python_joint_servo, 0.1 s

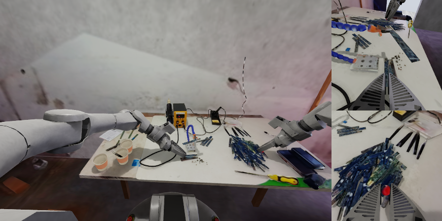R joints -28 -64 -60 -52 27 -28 61, 353 -506 36, 37 28 -89, 60 -80 0, 23. L joints 15 25 96 -51 -53 6 -55, 323 -62 21, -1 -75 -66, -99 -8 11, 8. Base. Camera -244 23 583, 89 2 -45, 2 -100 -1
right.servo_j([-0.489, -1.119, -1.042, -0.912, 0.478, -0.490, 1.067])
right.gripper.move(0.023)
left.servo_j([0.257, 0.439, 1.681, -0.884, -0.928, 0.098, -0.959])
left.gripper.move(0.008)
base.move(0.000, 0.000, 0.000)

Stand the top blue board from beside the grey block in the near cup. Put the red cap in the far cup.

right.gripper.move(0.019)
left.gripper.move(0.003)
